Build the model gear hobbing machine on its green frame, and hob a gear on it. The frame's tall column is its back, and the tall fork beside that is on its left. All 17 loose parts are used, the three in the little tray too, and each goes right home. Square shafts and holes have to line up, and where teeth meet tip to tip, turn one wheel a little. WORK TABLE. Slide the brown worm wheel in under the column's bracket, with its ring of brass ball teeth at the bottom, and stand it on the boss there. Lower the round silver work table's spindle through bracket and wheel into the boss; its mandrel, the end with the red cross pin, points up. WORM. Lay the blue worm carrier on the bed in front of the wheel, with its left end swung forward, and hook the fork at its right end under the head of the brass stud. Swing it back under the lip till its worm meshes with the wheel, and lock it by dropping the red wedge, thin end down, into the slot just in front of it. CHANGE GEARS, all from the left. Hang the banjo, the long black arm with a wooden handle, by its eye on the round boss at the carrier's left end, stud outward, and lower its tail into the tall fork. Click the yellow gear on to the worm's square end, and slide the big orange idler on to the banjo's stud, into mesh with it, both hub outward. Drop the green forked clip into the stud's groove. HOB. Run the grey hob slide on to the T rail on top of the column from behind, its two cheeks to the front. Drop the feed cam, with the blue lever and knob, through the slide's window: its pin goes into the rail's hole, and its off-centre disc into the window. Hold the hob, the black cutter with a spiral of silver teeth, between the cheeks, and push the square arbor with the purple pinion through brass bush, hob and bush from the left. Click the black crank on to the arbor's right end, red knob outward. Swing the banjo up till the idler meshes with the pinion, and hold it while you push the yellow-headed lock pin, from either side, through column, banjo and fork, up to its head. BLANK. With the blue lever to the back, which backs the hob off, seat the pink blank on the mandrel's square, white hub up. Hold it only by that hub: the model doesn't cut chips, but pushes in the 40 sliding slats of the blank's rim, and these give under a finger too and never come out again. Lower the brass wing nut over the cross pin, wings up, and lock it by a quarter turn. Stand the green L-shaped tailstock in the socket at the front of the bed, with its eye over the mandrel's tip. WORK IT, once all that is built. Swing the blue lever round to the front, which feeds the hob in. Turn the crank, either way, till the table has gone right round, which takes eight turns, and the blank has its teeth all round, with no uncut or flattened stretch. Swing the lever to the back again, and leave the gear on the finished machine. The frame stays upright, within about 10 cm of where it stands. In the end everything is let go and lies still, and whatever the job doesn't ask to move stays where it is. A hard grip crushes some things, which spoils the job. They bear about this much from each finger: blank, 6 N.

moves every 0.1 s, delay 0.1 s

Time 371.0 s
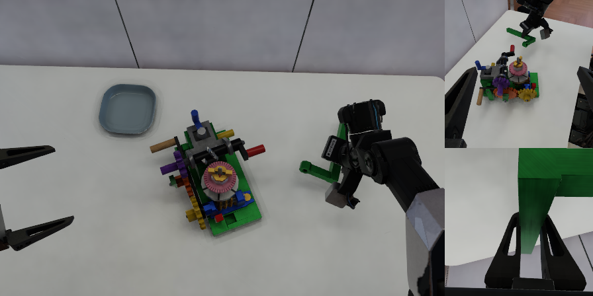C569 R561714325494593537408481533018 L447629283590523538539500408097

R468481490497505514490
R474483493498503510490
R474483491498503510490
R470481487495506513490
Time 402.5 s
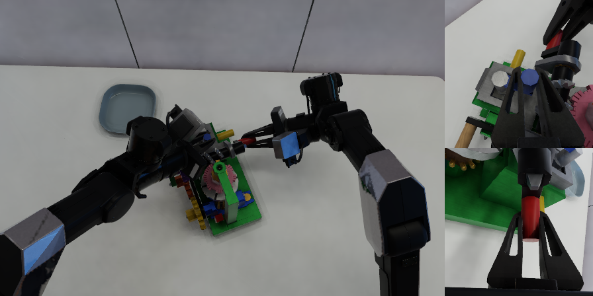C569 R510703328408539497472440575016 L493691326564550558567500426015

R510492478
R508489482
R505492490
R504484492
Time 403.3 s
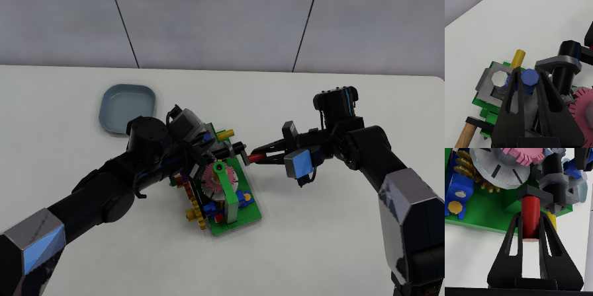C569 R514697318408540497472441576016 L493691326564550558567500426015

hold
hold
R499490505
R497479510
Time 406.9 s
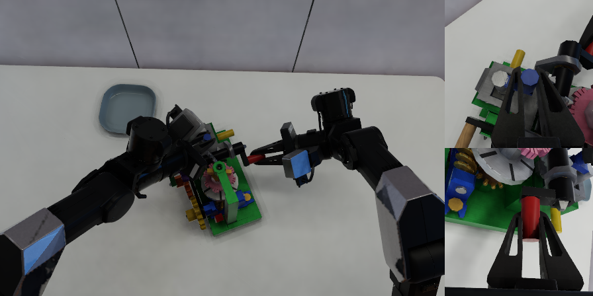C569 R514698318409541497472442577016 L493691326564550558567500426015

R493476518
R490486525
R489502528
R488511530
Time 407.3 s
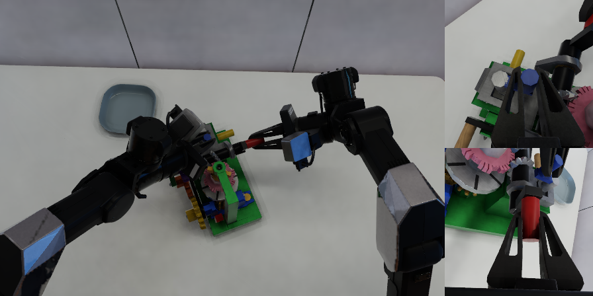C569 R512689324409541498472441576016 L493691326565550558567500426015

R490523524
R493532519
R496525510
R500523501
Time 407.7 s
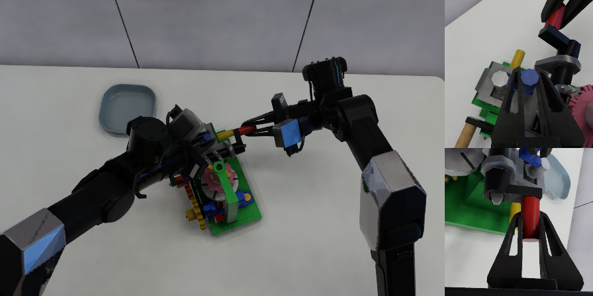C569 R509694331408540498472439575016 L493691326564550558567500426015

R502522496
R503520493
R502511495
R503506493
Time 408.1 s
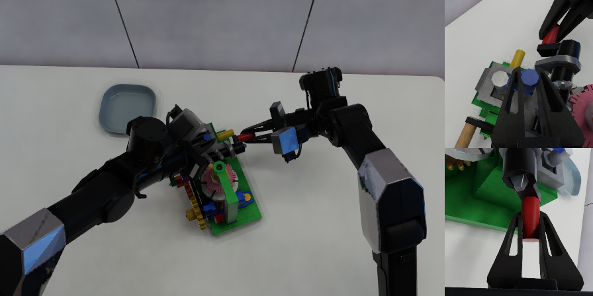C569 R509701330408539497472440575016 L493691326564550558567500426015

R503505492
R504504491
R503502492
R503501493
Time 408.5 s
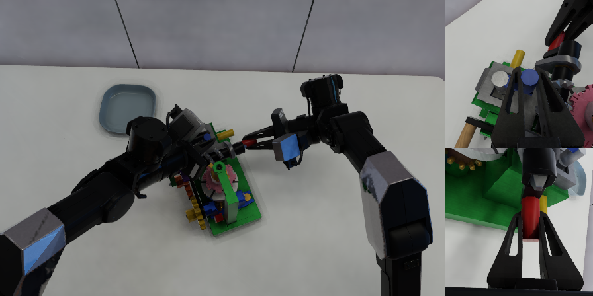C569 R510703328408540497472441575016 L493691326564550558567500426015

R503502493
R503502493
R502501495
R501500498
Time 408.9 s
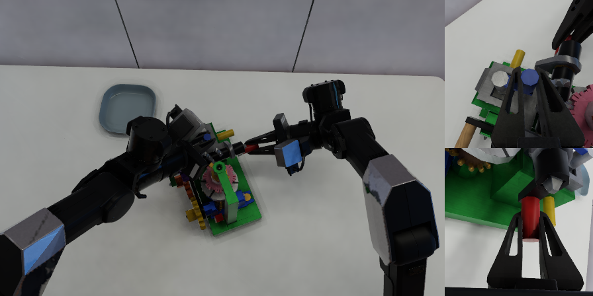C569 R511704325408540498472441575016 L493691326564550558567500426015

R501500499
hold
hold
hold
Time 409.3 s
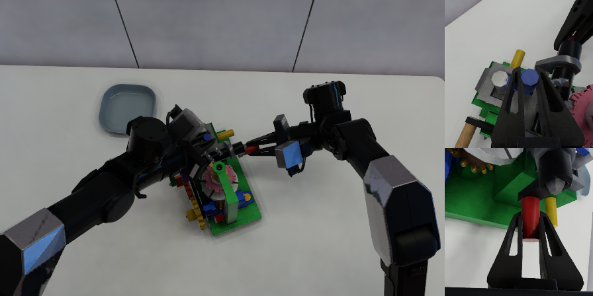C569 R511704325409540497472441575016 L493691326564550558567500426015

hold
R500500500501500500524
R500500500500500500524
R500500500500500500519
hold
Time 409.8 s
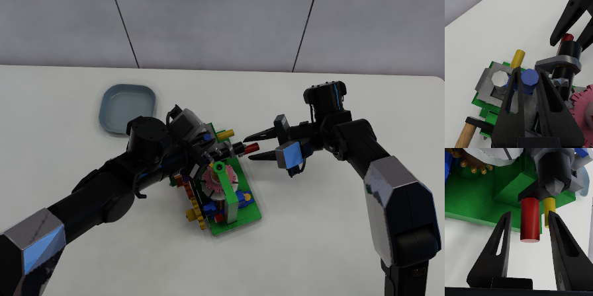C569 R511703325408540498472440575037 L493691326564550558567500426015

hold
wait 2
R507498501
R514495501
R513495502
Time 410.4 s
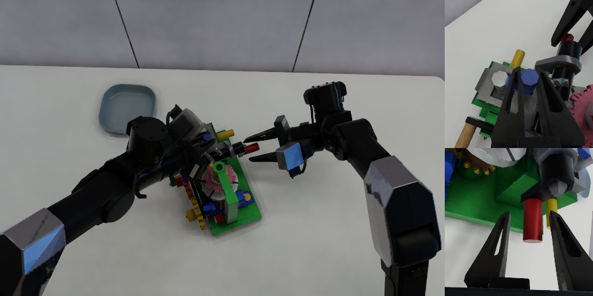C569 R512703324409540497471440575038 L493691326564550558567500426015

R513495504
R512495502
R511495503
R510496503
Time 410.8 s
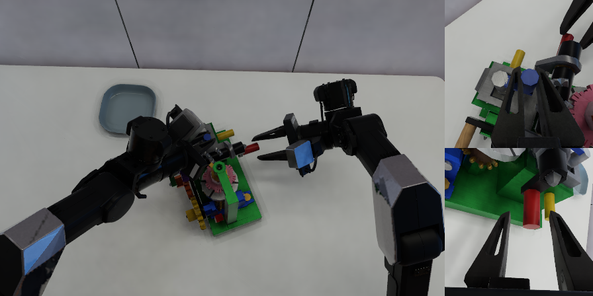C569 R516701324409540497471440575038 L493691326564550558567500426015

R509497502
R509498502
R510498502
R507498502
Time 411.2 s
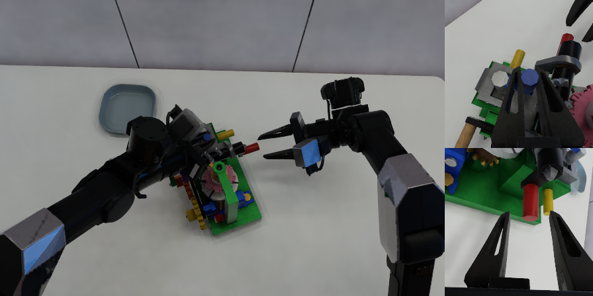C569 R519700324409540497471440575038 L493691326564550558567500426015

R504499502
R502500502
R502501501
R502501501
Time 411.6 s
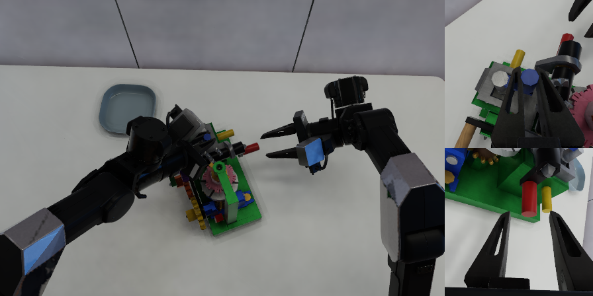C569 R520699325408540497471440575038 L493691326564550558567500426015

hold
hold
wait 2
L495500498
L490500496
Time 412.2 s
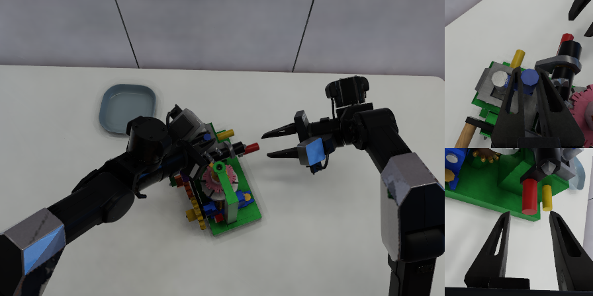C569 R521700325408540497472440575038 L493691326564550558567500426015

L487499497
L486499500
L486499503
L486499506
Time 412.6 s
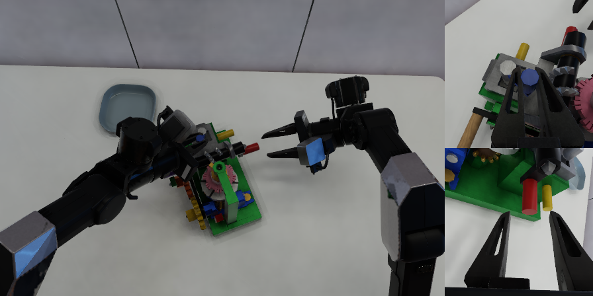C569 R521700325408540497472440575038 L489691326565550558567499426015

L487499509
L488499511
L490501512
L493500514
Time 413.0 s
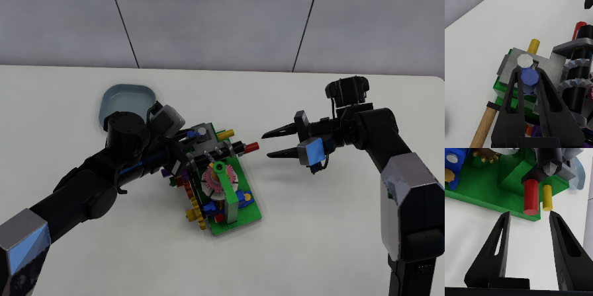C569 R521700325408540497472440575038 L485691328565550558567499425015

L496500515
L498501515
L501501514
L503500514
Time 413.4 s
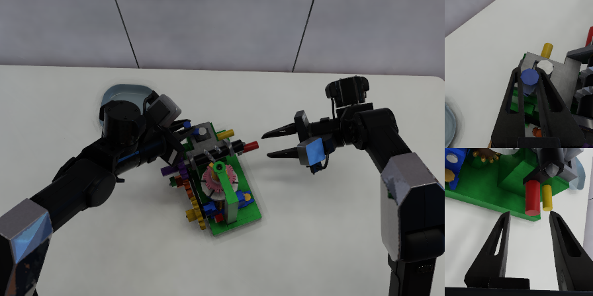C569 R521700325408540497472440575038 L483691334564550558567499426015

L503500509
L505500507
L505500506
L506501507
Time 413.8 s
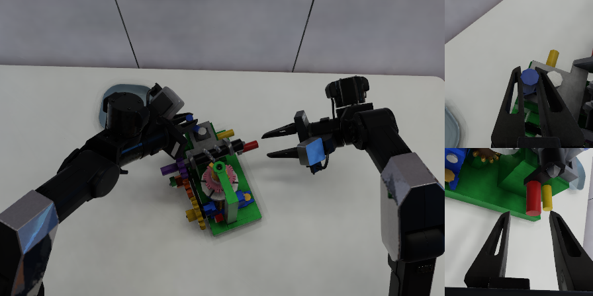C569 R521700325408540497472440575038 L484691337564550558567499426015

L506500506
L507500505
L507500504
L506500503
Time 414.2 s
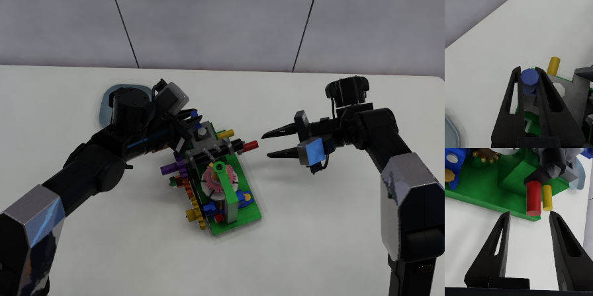C569 R521700325408540497472440575038 L487691339565550558567500426015

L503500502
hold
hold
hold
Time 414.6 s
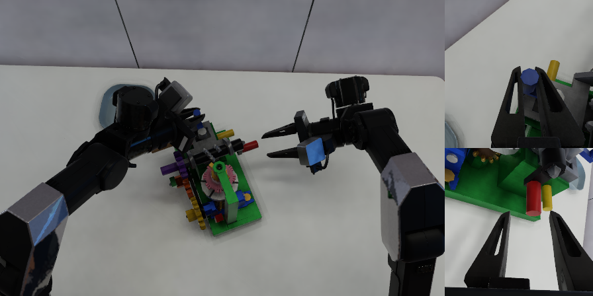C569 R521700325408540497472440575038 L488691340565550558567500425015

L500500500500500500524
L500500500500500500524
L501500500500500500515
hold
